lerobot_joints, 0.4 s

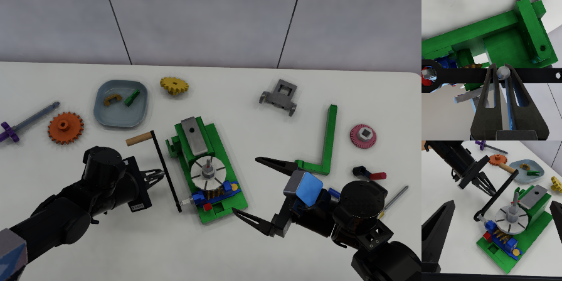R joints 36 76 -53 -11 28 -7, 246 -60 260, 42 88 -23, 90 -43 0, 96. L joints -29 93 -49 -1 -11 -137, 313 128 88, 50 -55 -67, 87 37 34, 10. Camera 71 4 894, 38 1 -93, 3 -100 0
{"right_j1.pos": 36.3, "right_j2.pos": 76.3, "right_j3.pos": -52.7, "right_j4.pos": -11.2, "right_j5.pos": 27.8, "right_j6.pos": -6.8, "right_grip.pos": 99, "left_j1.pos": -29.3, "left_j2.pos": 92.7, "left_j3.pos": -48.9, "left_j4.pos": -1.0, "left_j5.pos": -11.2, "left_j6.pos": -137.1, "left_grip.pos": 10}

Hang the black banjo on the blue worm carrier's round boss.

{"right_j1.pos": 36.3, "right_j2.pos": 76.3, "right_j3.pos": -52.7, "right_j4.pos": -11.2, "right_j5.pos": 27.8, "right_j6.pos": -6.8, "right_grip.pos": 100, "left_j1.pos": -31.1, "left_j2.pos": 94.7, "left_j3.pos": -50.3, "left_j4.pos": -2.0, "left_j5.pos": -10.0, "left_j6.pos": -138.2, "left_grip.pos": 0}
